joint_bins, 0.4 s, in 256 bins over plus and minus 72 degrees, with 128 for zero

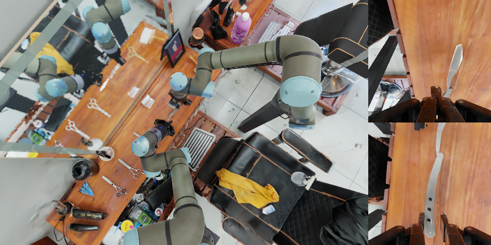R joints 114 -61 97 -126 -90 110, 510 -87 52, 0 1 -100, 100 9 0, 25. L joints 48 -62 113 -170 -118 42, 480 48 78, -1 -62 -79, 100 -1 0, 0. Camera 295 181 1221, 11 -15 -98, -82 -57 0

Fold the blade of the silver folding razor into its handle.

128 128 129 128 128 128 0 129 134 129 122 128 128 0
